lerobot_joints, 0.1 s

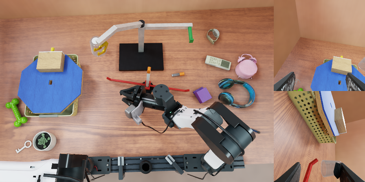R joints 40 103 32 55 -32 -77, 271 89 120, 29 93 -24, 41 11 91, 45. L joints 85 73 93 -67 67 43, 175 487 426, 94 19 -29, 21 -98 3, 59. Camera 33 31 895, 32 0 -95, -2 -100 -1
{"right_j1.pos": 40.4, "right_j2.pos": 103.4, "right_j3.pos": 32.4, "right_j4.pos": 54.7, "right_j5.pos": -32.2, "right_j6.pos": -77.3, "right_grip.pos": 48, "left_j1.pos": 85.0, "left_j2.pos": 73.5, "left_j3.pos": 93.4, "left_j4.pos": -67.3, "left_j5.pos": 67.0, "left_j6.pos": 43.2, "left_grip.pos": 63}

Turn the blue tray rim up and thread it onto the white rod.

{"right_j1.pos": 42.9, "right_j2.pos": 117.1, "right_j3.pos": 38.4, "right_j4.pos": 68.0, "right_j5.pos": -31.3, "right_j6.pos": -83.5, "right_grip.pos": 49, "left_j1.pos": 85.2, "left_j2.pos": 73.7, "left_j3.pos": 93.8, "left_j4.pos": -67.5, "left_j5.pos": 67.7, "left_j6.pos": 43.8, "left_grip.pos": 64}
